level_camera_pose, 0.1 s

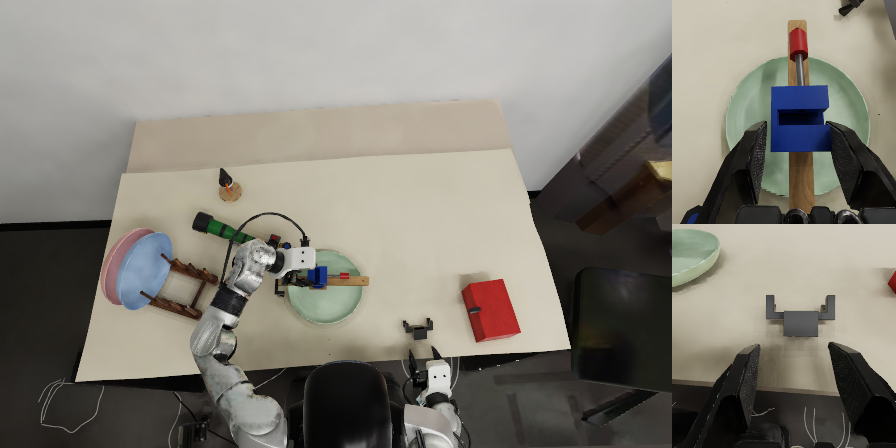R 217 990 132, -11 40 91, 99 0 11, 49. L -42 907 297, 68 74 1, 0 1 -100, 41. Camera 1023, 1 90 43, 100 -1 0
R554747283489540591599500511049 L490727324568574501500501400041

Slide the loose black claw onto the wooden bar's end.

R555748284490540591599501511050 L490729324567574500500500400000
